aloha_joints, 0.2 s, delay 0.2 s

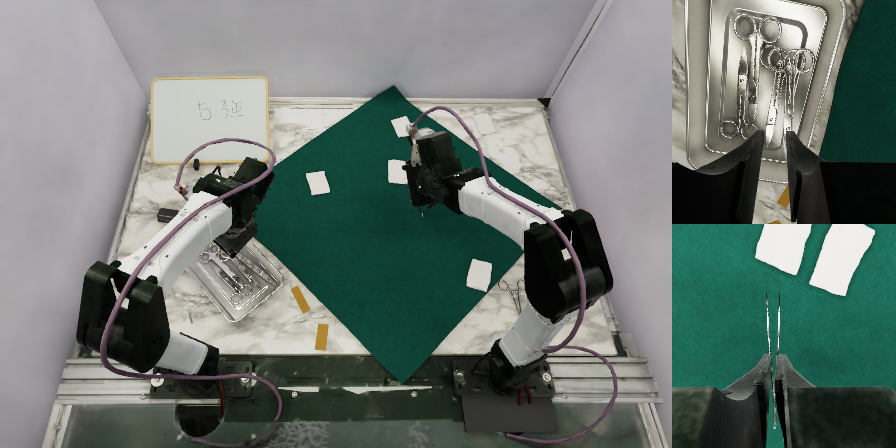R joints 23 98 65 -16 5 5, 400 -151 83, 63 17 -76, 26 -96 1, 7. L joints -23 82 63 -64 -27 -74, 252 250 110, 27 38 -89, 80 -60 -1, 22. Camera -172 45 946, 49 -1 -87, -1 -100 1
[-0.405, 1.424, 1.091, -1.109, -0.468, -1.289, 0.25, 0.397, 1.716, 1.135, -0.279, 0.084, 0.094, 0.08]

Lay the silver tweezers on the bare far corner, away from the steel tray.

[-0.405, 1.424, 1.091, -1.109, -0.468, -1.289, 0.24, 0.297, 1.755, 1.175, -0.280, 0.058, 0.064, 0.00]
